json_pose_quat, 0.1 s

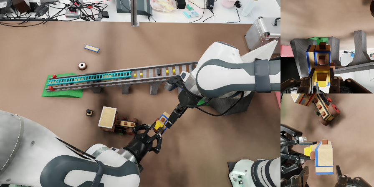R 199 -151 185, -45 37 -81, 60 -55 -59, 56. L 183 -93 165, 70 -63 -32, 66 75 -3, 31. Camera -1 -5 847, 45 -3 -89, 0 -100 3
{"right": {"position": [0.199, -0.151, 0.185], "rotation": [0.276, -0.869, -0.386, 0.137], "gripper": 0.056}, "left": {"position": [0.183, -0.093, 0.165], "rotation": [0.542, 0.280, 0.762, -0.217], "gripper": 0.031}}

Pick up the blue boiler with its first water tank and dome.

{"right": {"position": [0.202, -0.145, 0.177], "rotation": [0.272, -0.869, -0.392, 0.131]}, "left": {"gripper": 0.000}}
